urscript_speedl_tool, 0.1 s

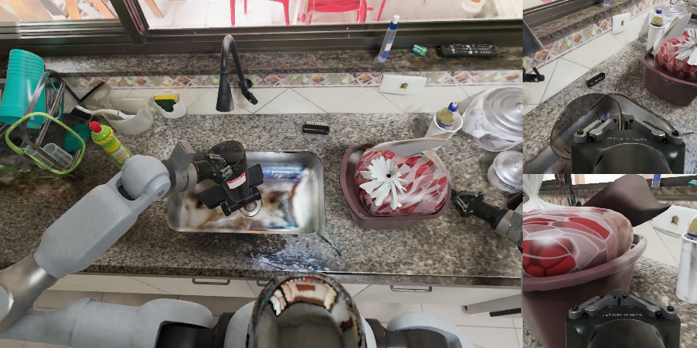R 488 1006 439, -63 33 70, 75 1 66, 0. L -115 821 446, 61 64 46, 60 0 -80, 8. Camera 1116, -6 89 45, 100 7 0

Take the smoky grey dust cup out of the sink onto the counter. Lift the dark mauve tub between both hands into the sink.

speedl(in_tool([0.066, -0.063, 0.087, 0.25, 0.01, -0.10]), a=5) # right
rq_move(255) # right
speedl(in_tool([-0.131, -0.112, -0.159, 0.04, 0.01, -0.03]), a=5) # left
rq_move(255) # left
